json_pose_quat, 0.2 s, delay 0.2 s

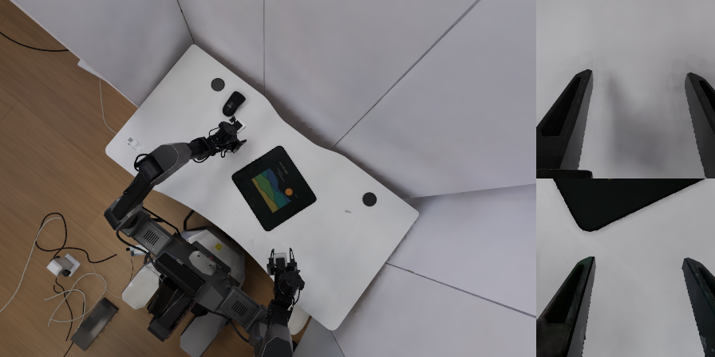R 266 -205 138, 57 45 -68, 68 -73 9, 56. L 515 210 47, 59 -9 -80, -15 -99 -1, 58. Camera 345 -74 1369, 8 6 -99, 63 -78 0
{"right": {"position": [0.266, -0.205, 0.138], "rotation": [0.108, -0.847, -0.353, -0.382], "gripper": 0.056}, "left": {"position": [0.515, 0.210, 0.047], "rotation": [0.021, 0.946, -0.072, 0.315], "gripper": 0.058}}

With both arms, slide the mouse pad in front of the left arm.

{"right": {"position": [0.291, -0.121, 0.062], "rotation": [0.168, -0.797, -0.501, -0.293], "gripper": 0.043}, "left": {"position": [0.471, 0.129, 0.041], "rotation": [0.043, 0.940, -0.134, 0.311], "gripper": 0.044}}
